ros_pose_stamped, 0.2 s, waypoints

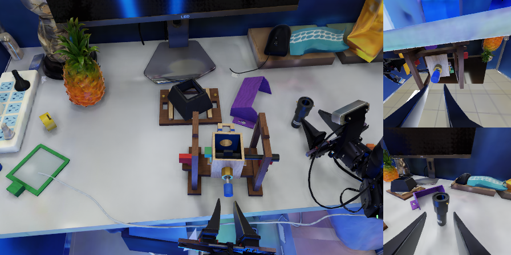R 423 -396 64, 97 24 -8, 24 -97 0, 49. L 268 -131 71, 95 -30 -1, 30 94 14, 29. Camera 71 -12 607, 59 -15 -80, -25 -97 0
right_pose: {position: {x: 0.4234, y: -0.3958, z: 0.0639}, orientation: {x: -0.730, y: -0.089, z: -0.673, w: 0.081}}
right_gripper: {position: 0.0494}
left_pose: {position: {x: 0.2681, y: -0.1307, z: 0.0711}, orientation: {x: 0.159, y: 0.692, z: -0.059, w: 0.702}}
left_gripper: {position: 0.0290}

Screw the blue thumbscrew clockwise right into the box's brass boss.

right_pose: {position: {x: 0.4235, y: -0.3960, z: 0.0639}, orientation: {x: -0.730, y: -0.088, z: -0.673, w: 0.081}}
right_gripper: {position: 0.0495}
left_pose: {position: {x: 0.2708, y: -0.1357, z: 0.0704}, orientation: {x: 0.111, y: 0.699, z: -0.084, w: 0.702}}
left_gripper: {position: 0.0298}
